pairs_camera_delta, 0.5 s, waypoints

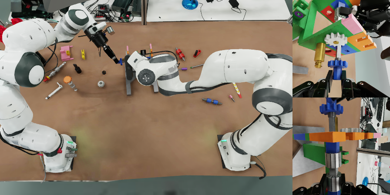R -15 -212 1052, -6 -39 92, -9 -92 -39, 30. L -169 -207 1054, 61 76 22, 7 22 -97, 17. Camera 1172, 0 -39 -92

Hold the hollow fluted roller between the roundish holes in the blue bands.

R: position x=+0 y=+0 z=+0 rotation rx=+0.1 ry=+0.0 rz=+0.0 grip=-30 | L: position x=+16 y=-1 z=+0 rotation rx=-0.1 ry=+0.3 rz=+0.4 grip=-17
